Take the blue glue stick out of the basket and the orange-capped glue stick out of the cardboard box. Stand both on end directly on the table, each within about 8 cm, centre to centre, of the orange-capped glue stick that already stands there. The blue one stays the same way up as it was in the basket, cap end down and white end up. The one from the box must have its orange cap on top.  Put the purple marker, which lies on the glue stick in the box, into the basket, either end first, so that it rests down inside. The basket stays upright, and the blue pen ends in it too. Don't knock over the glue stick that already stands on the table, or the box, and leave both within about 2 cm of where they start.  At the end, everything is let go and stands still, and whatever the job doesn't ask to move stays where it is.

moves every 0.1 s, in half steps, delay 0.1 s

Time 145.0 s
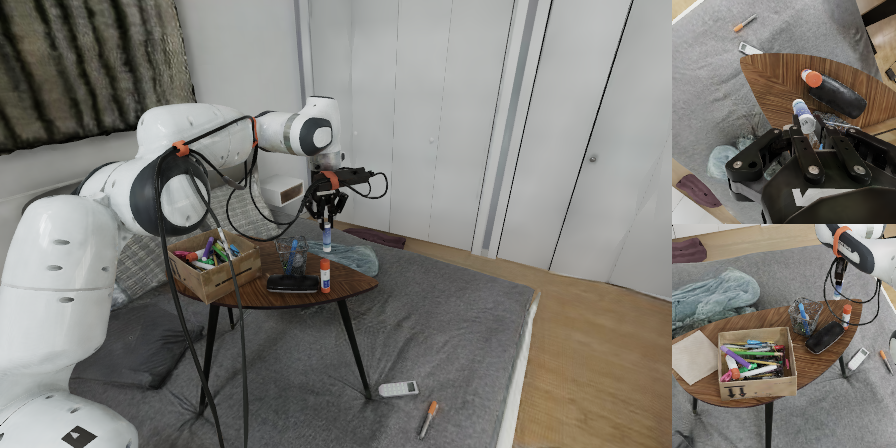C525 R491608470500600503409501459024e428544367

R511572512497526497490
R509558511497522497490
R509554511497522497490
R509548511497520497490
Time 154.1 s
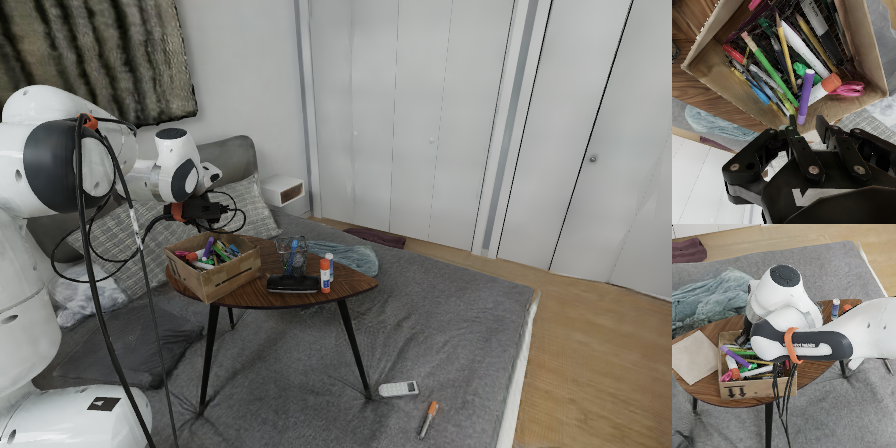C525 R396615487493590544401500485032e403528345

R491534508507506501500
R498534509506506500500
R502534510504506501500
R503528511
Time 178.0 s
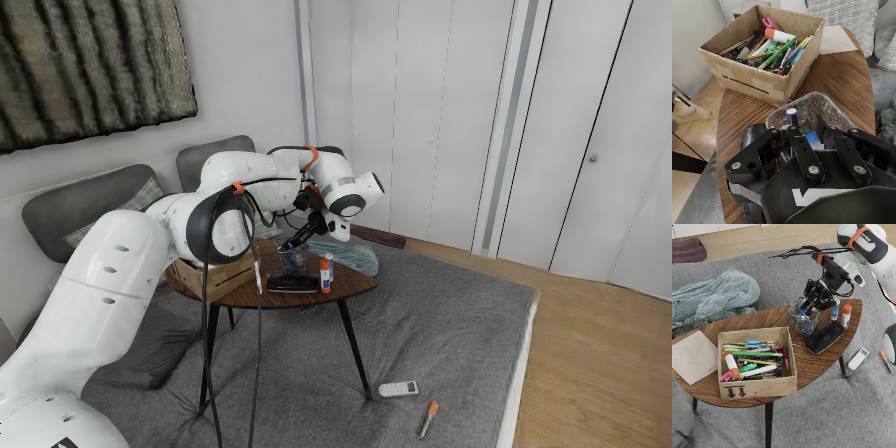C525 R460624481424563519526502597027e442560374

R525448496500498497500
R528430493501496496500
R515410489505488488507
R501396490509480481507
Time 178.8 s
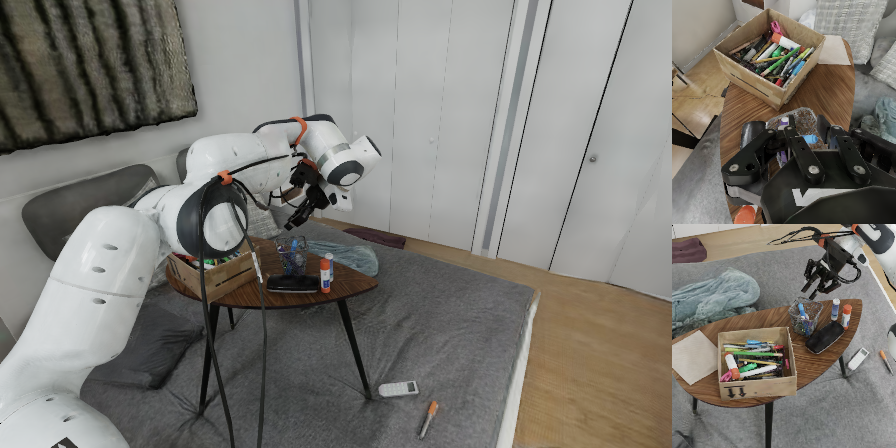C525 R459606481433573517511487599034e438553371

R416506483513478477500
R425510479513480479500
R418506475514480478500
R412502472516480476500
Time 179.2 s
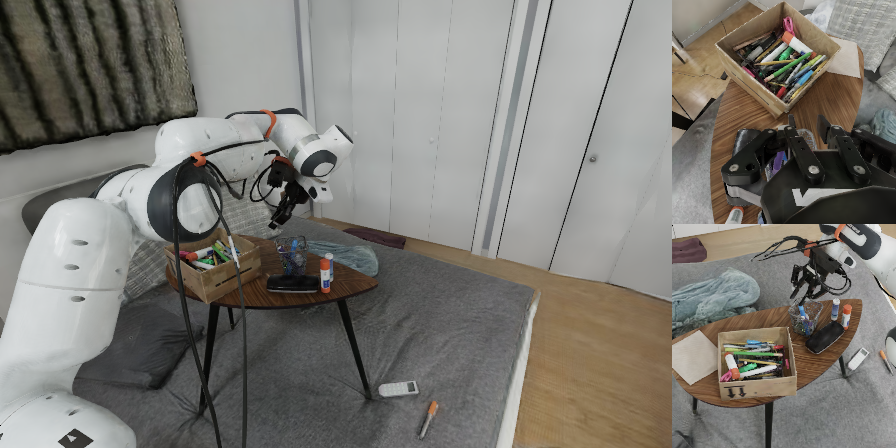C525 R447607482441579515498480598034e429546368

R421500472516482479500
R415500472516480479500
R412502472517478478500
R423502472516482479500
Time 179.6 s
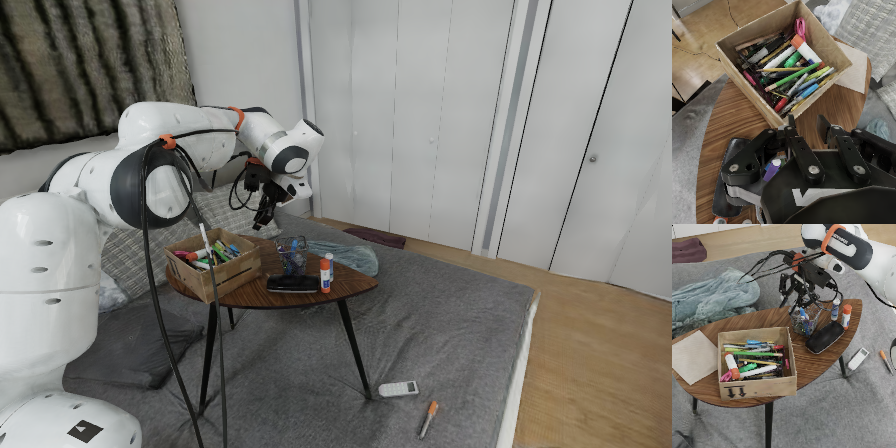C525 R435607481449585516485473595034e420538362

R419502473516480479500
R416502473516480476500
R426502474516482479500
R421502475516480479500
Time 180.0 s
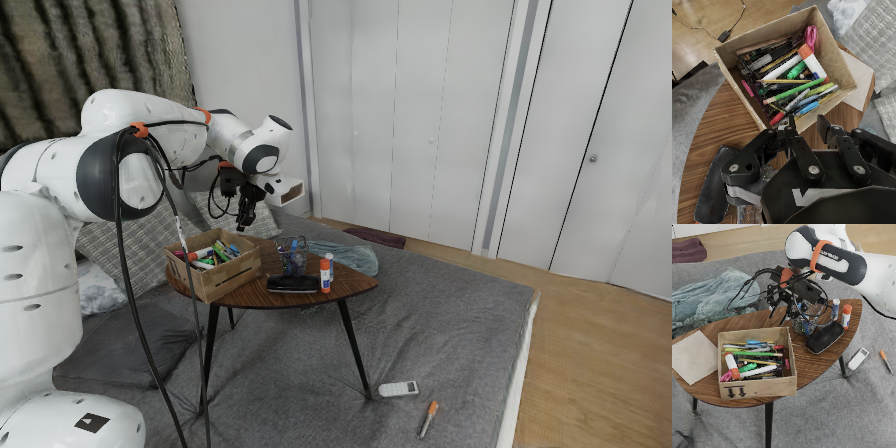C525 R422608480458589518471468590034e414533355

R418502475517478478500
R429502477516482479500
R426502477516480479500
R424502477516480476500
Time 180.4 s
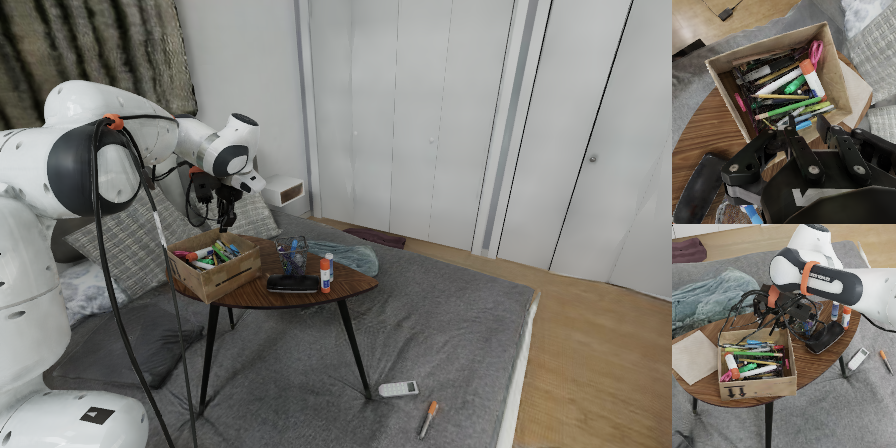C525 R409608479466592521457465584034e409530349

R434502478514482478500
R430508483516480476500
R427514486517478475500
R450512487513484482500
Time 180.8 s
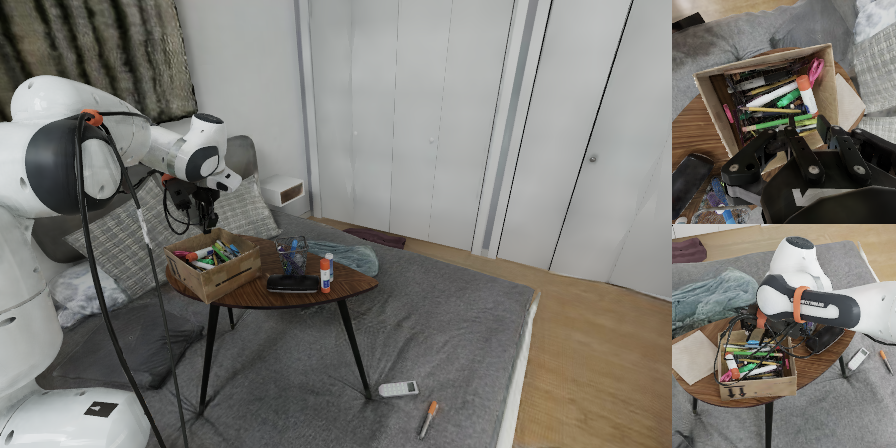C525 R397609479476594526443465574034e406528344

R456522493513484482500
R466530499516484479500
R473542506516482476500
R474550509516480476500
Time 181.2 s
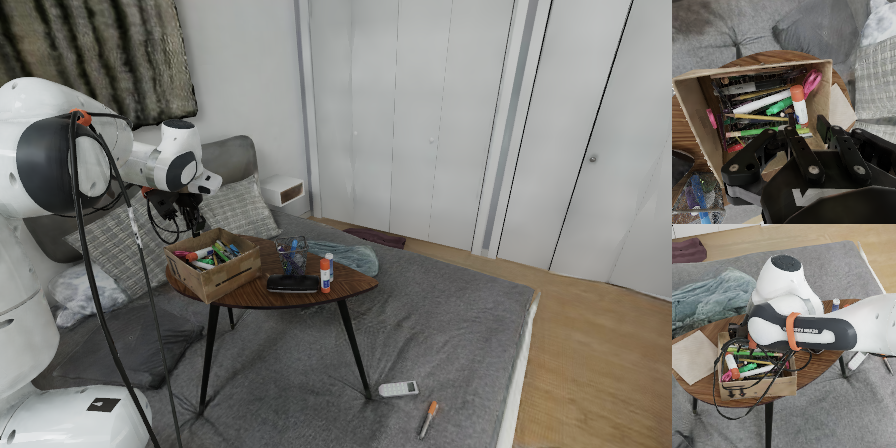C525 R389613480484594532432466565034e403527343

R484554512513482479500
R494554519512484481500
R505544518508490488500
R510540519507492490500
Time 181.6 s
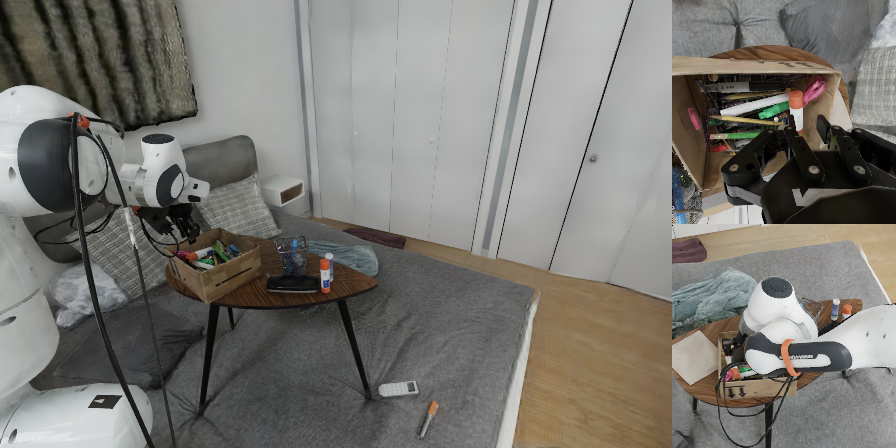C525 R385620481490592537423470556034e402527344

R511536518505492491500
R509532516505494491500
R508526515503496494500
R506524514503496494500
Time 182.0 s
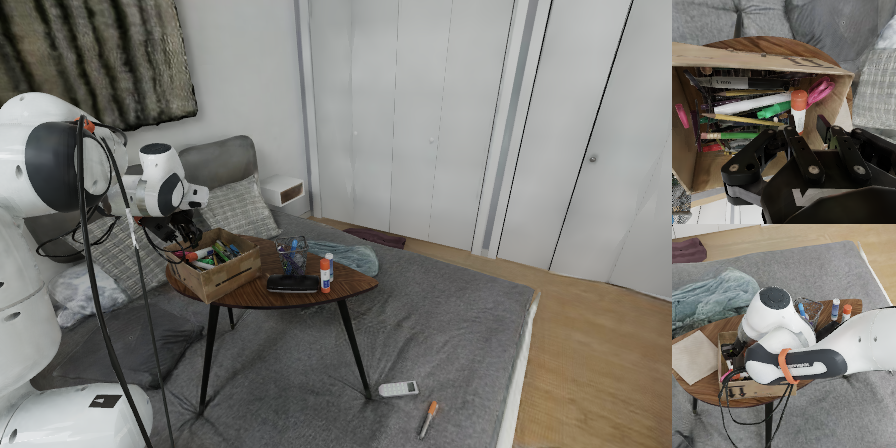C525 R385624483493592539420471552034e401528346

R508522512503496494500
R509524514503496494500
R509522511
R509522511
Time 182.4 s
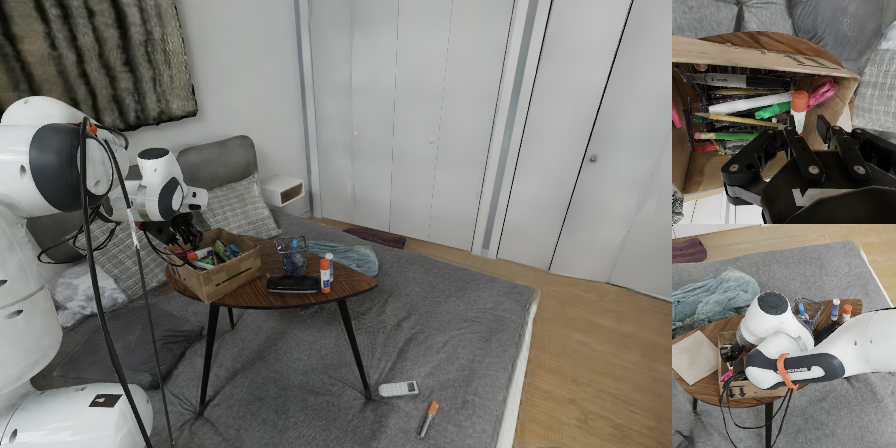C525 R385626484494591541418472550034e401529347

R509520511501498496500
R510516509
R510514507
R510512507
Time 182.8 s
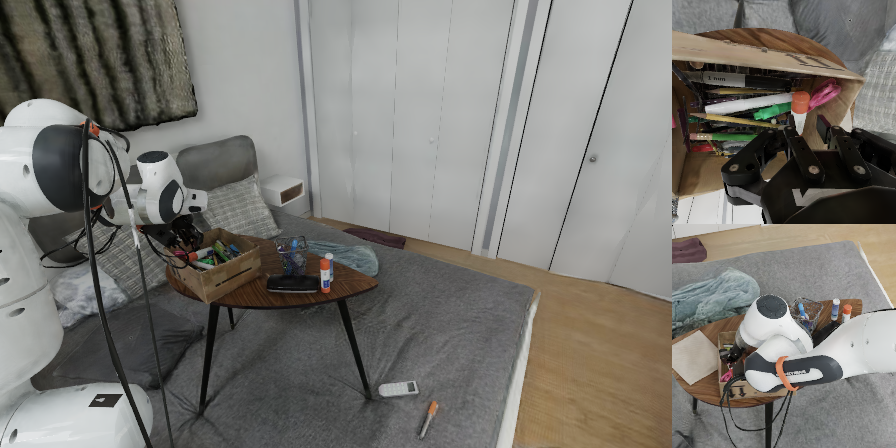C525 R385627484495591542417473548034e400529348

R512510505
R512508505
R512508505
R512508505
R509506505
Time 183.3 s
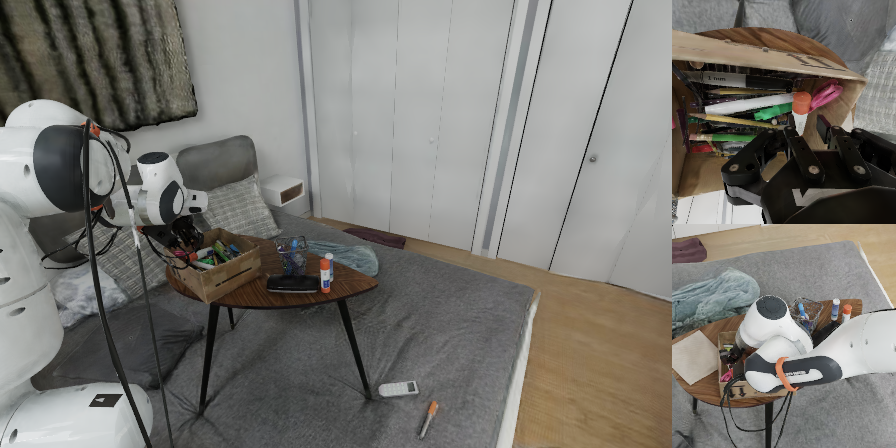C525 R386628485495591541417474548034e400529349

R504504504
R499500504
R497498503
R497496503
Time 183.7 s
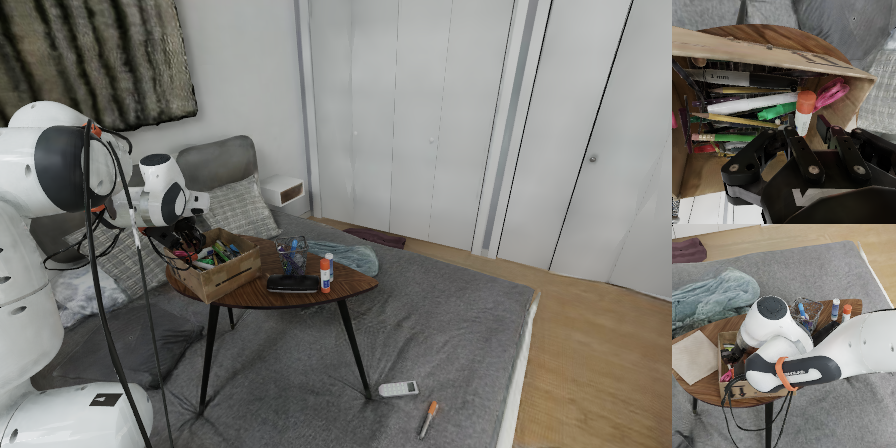C525 R386629485496591541416474549034e400530349

R499496504
R500496503
hold
hold
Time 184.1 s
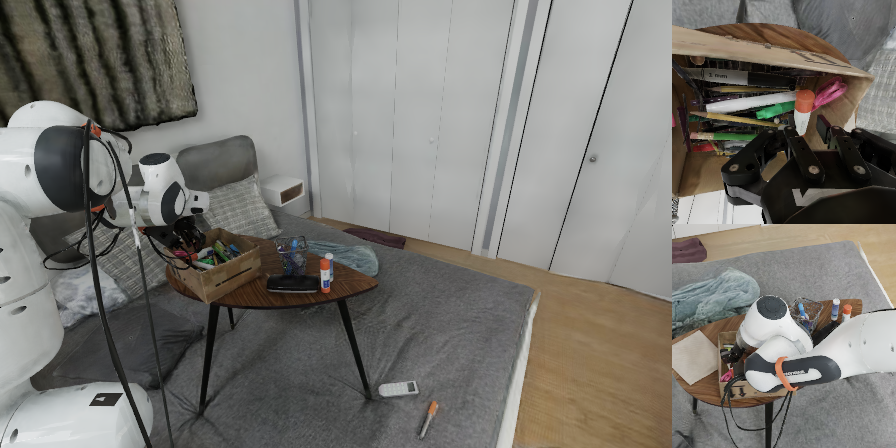C525 R386628485496591542416474548034e400530350

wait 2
R497514506
R496526513499502501500
R496526513
R495528517
R494526519
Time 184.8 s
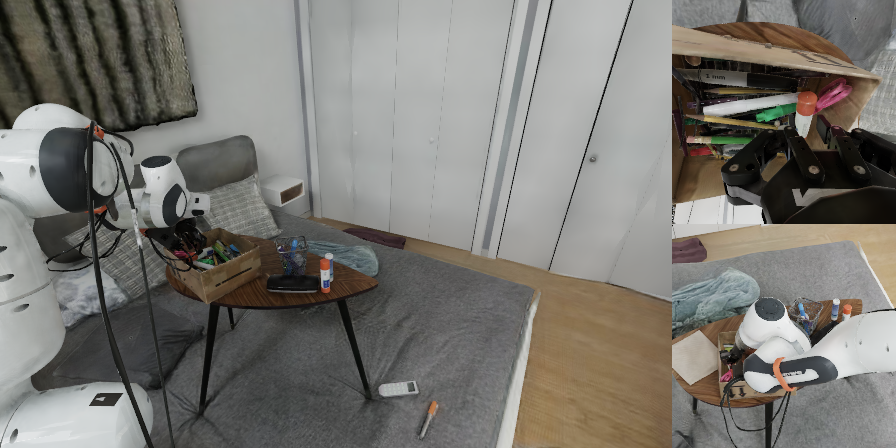C525 R386632486496591541416475549034e400531352

R494522516
R494520516
R494516513
R494516513
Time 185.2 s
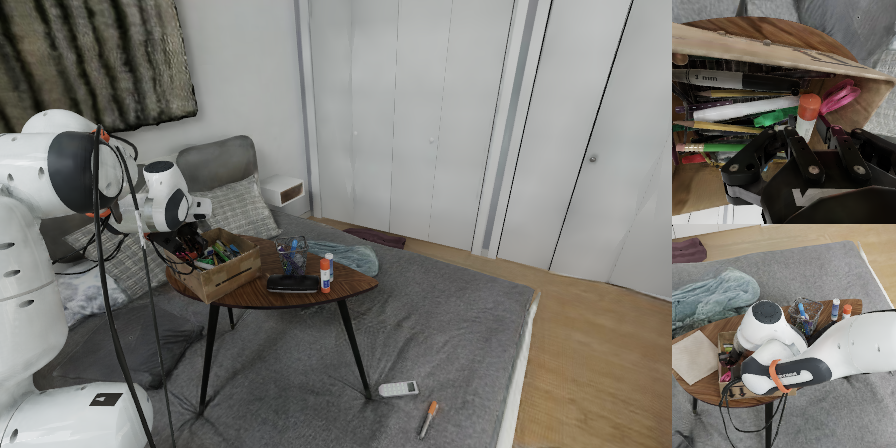C525 R386635488496591540416475549034e399532354

R493510510
R493512510
R495514509
R495510509
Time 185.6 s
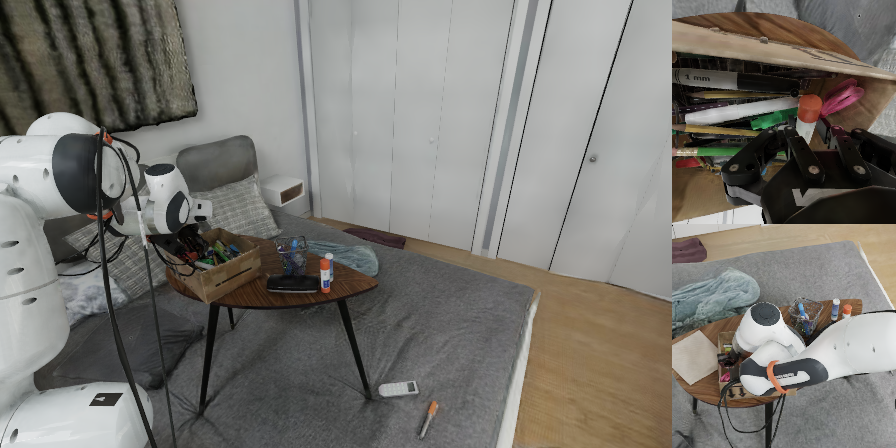C525 R386637489496591541417475549034e399533356

R495506506
R496502504
R495500503
R495498503
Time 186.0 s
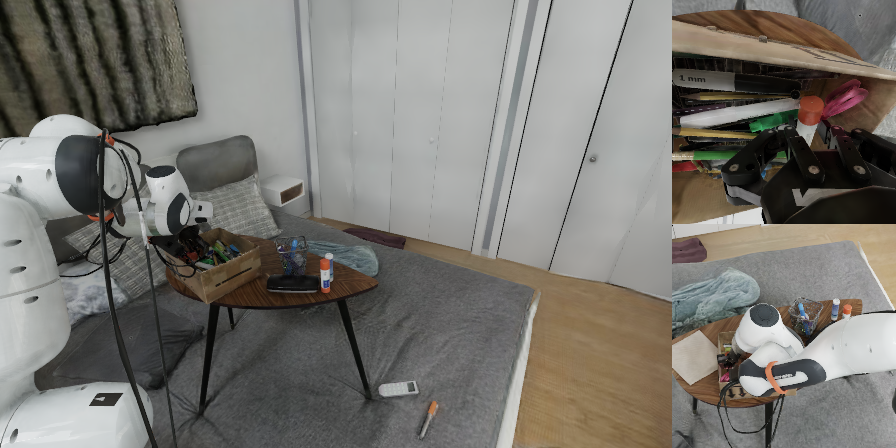C525 R386638490496591541417475549034e399534357

R495498503
R496500502503502503466
R496500502501502501466
R496502499501502501469
R497502497499502501479
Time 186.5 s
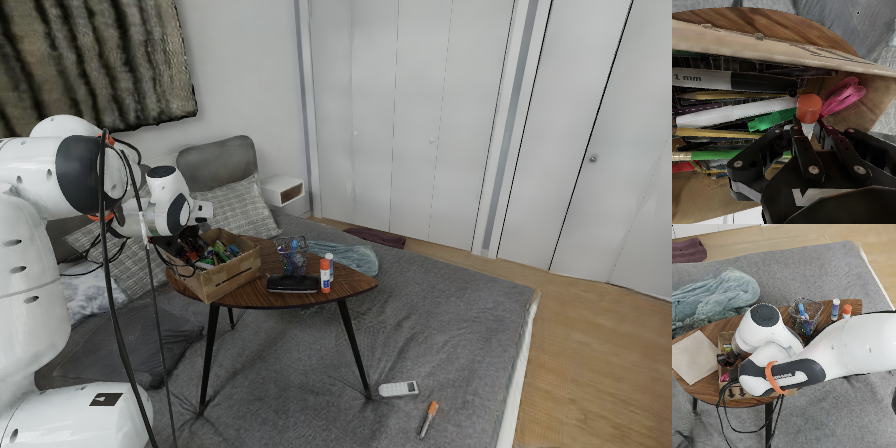C525 R386638490496591542417474549021e399534357

R497502497499502501479
R497502497500500500479
R497502497
R497502497
R497502497
R497502497
R498502496
R498502496
R498502496
R498502496
R498502496
R498502496
R498502496
R498488490
R499476483
R500458476
R504442469
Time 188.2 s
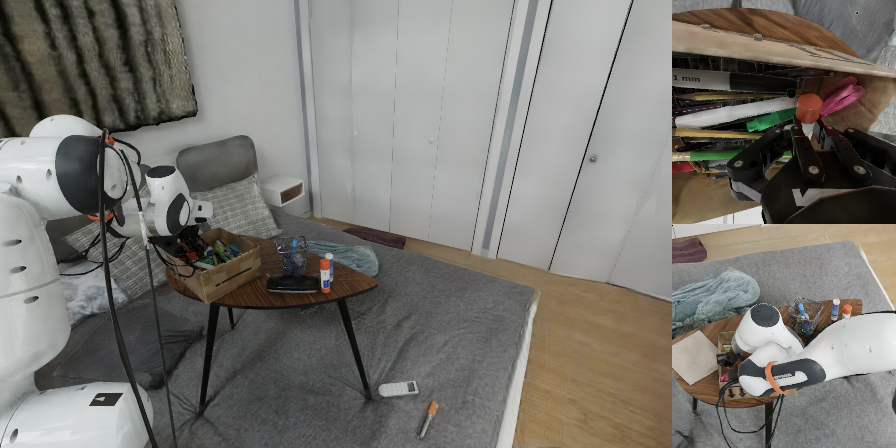C525 R385637490495591542417473549021e399533356

R517416467499502501490
R529396464496504502490
R557378460489514512490
R580370459486522522490
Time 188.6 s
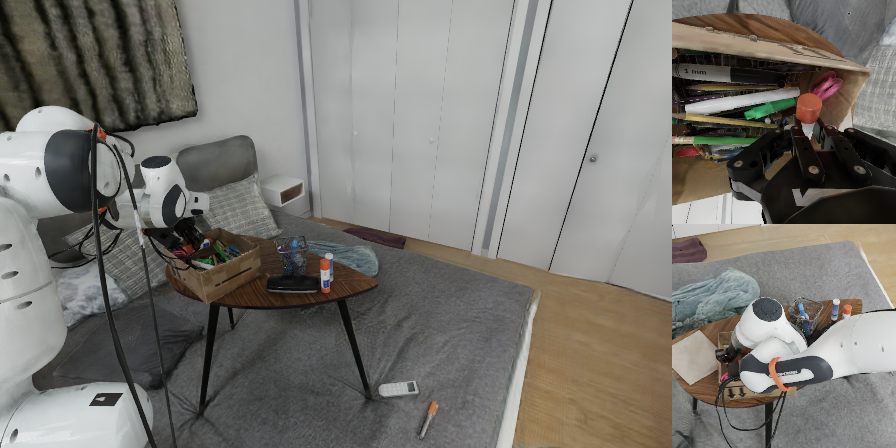C525 R385626488494590543418471550021e400530351

R601370462483530531490
R609374466482530535490
R604398467483526533490
R599420470485522532490
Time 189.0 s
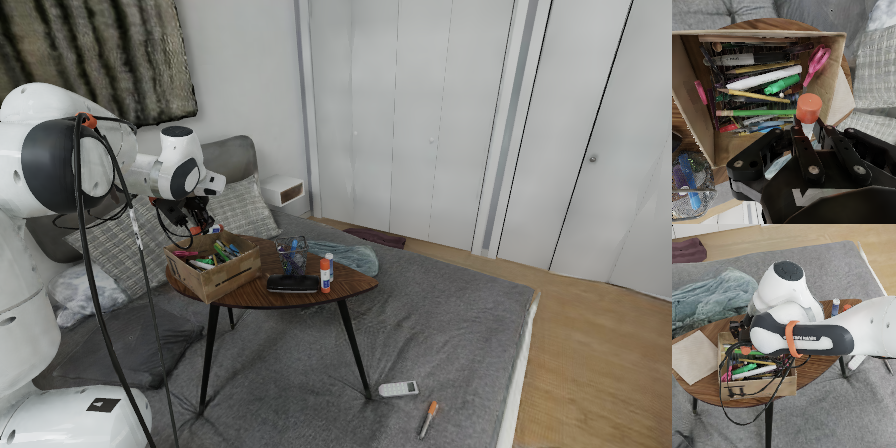C525 R400609484486591538434463565021e405527344

R583442473487518529490
R583460473487516529490
R586468473489516528490
R590472471489516528490
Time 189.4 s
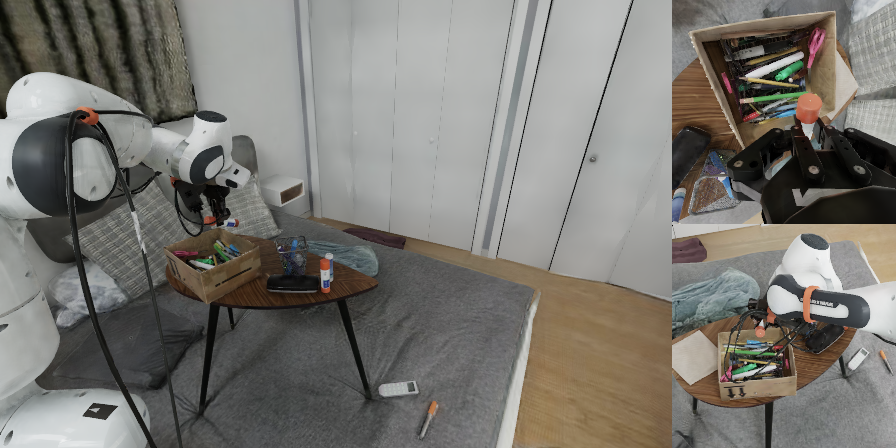C525 R413604481478591536448458575021e408527341

R595474472489516528490
R596476473489516528490
R595476475489514528490
R597480479490514529490
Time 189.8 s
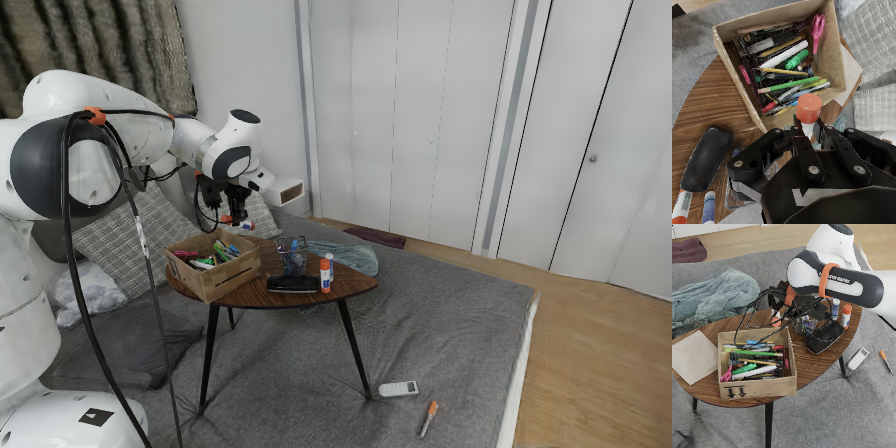C525 R426603477470589534463456582021e412527342

R598480480490516529490
R598482483490516529490
R598482483492516527490
R598480483492516527490
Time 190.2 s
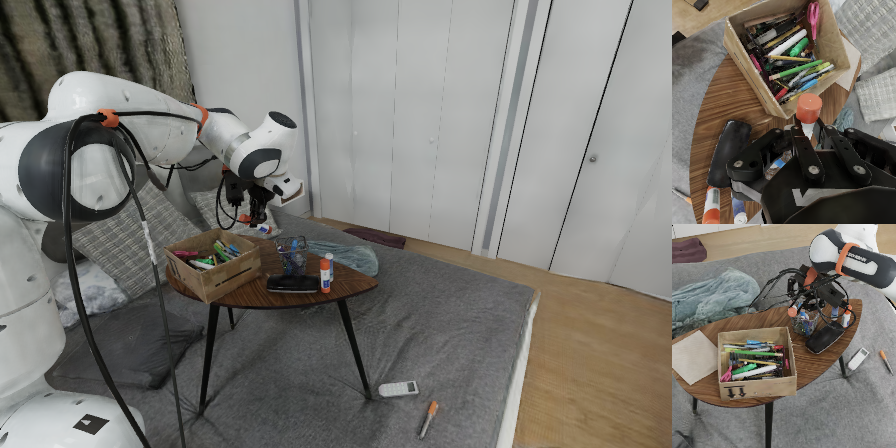C525 R441603474462586534479456587021e416528344

R597480482492516527490
R597478482490516529490
R598478483490516529490
R597478485490518529490
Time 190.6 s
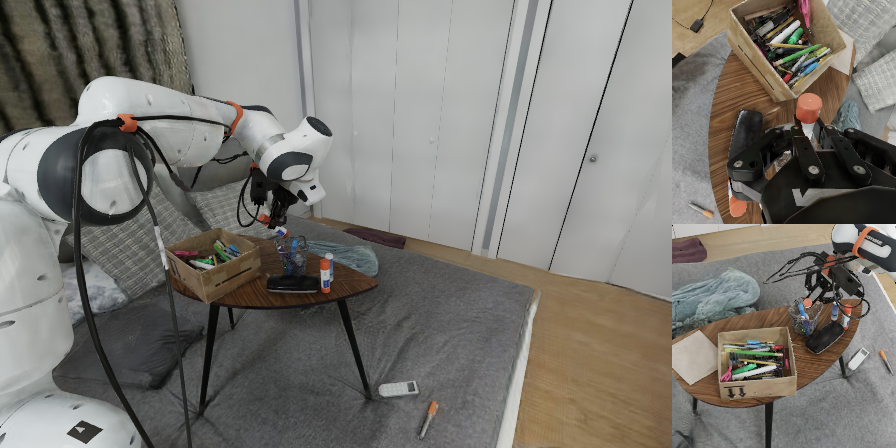C525 R455602470455582535494458590021e421530347

R598478486489518530490
R600478485487520529490
R600478485487520529490
R600478485487520529490
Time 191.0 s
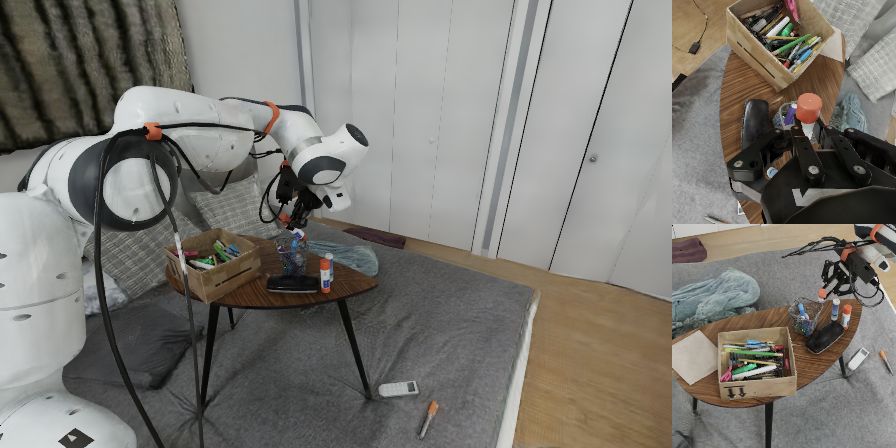C525 R469602467448577537509462592021e428534352

R600478485487520529490
R598478483487520529490
R598478483487520529490
R600476482487518529490
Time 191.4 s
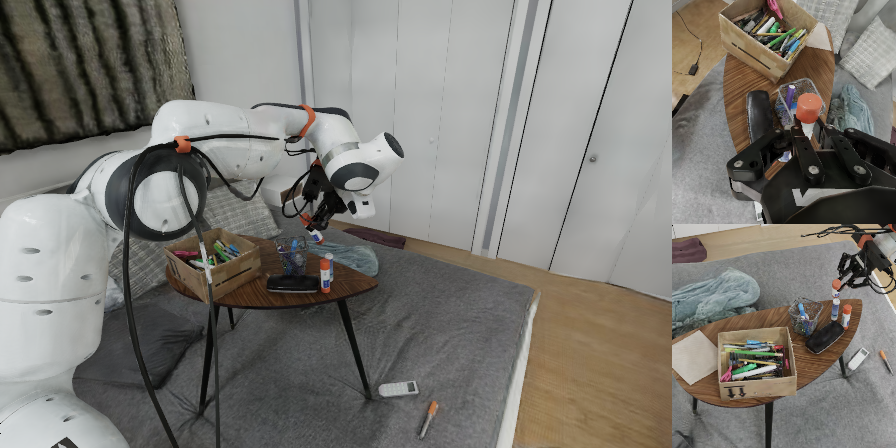C525 R483602464442571540525469591021e437540356

R600476482489518528490
R600486482487520529490
R597498482485522532490
R574500486487516526490
